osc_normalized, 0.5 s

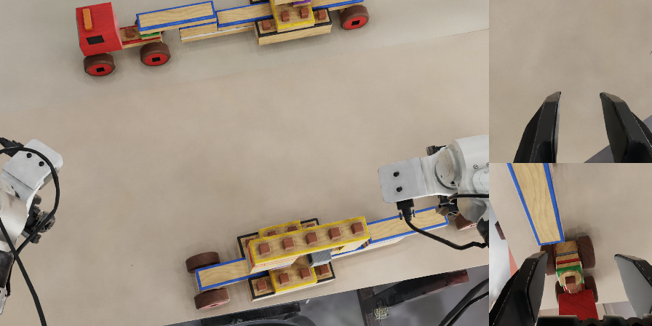R 274 -284 114, 7 -15 -99, 100 4 6, 55. L 288 282 123, 13 -11 -99, -65 -76 0, 30. Camera 70 17 929, 31 -3 -95, -10 -100 0

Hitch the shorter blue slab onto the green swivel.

[-0.121, -0.030, -0.120, -0.023, 0.080, 0.084, -0.38, 0.000, 0.000, 0.000, 0.000, 0.000, 0.000, 0.27]
